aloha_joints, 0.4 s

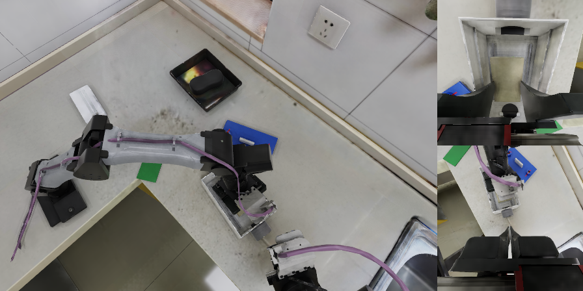R joints 1 93 80 -50 -44 -62, 371 -210 184, 33 70 -64, 94 -33 12, 2. L joints -36 144 130 -59 22 52, 410 -40 38, 0 -47 -88, -100 3 -2, 58. Camera 284 -114 725, 24 30 -92, 79 -61 0
[-0.633, 2.513, 2.271, -1.024, 0.384, 0.908, 0.67, 0.009, 1.620, 1.403, -0.867, -0.764, -1.074, 0.02]

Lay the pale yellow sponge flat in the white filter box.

[-0.649, 2.527, 2.276, -1.032, 0.402, 0.917, 0.46, 0.009, 1.620, 1.403, -0.867, -0.764, -1.074, 0.00]
